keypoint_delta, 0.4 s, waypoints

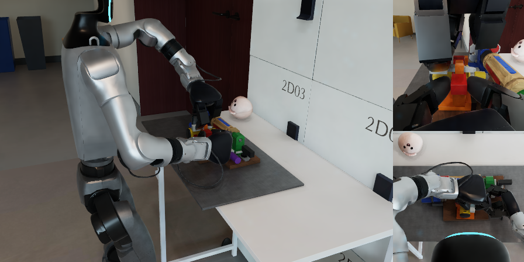R 36 433 964, -34 6 94, 94 -2 34, 17, tips -14 74 125, -15 99 124, -50 44 59. L 7 417 983, -11 99 -3, 29 0 -96, 13, tips 7 73 122, 9 93 127, 46 41 54. Camera 514, 0 40 92, 100 -1 0

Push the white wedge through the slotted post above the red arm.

R500500501514501506483501495i500500500m500500500 L503500501498500513506501487t500500500i500500500m500500500
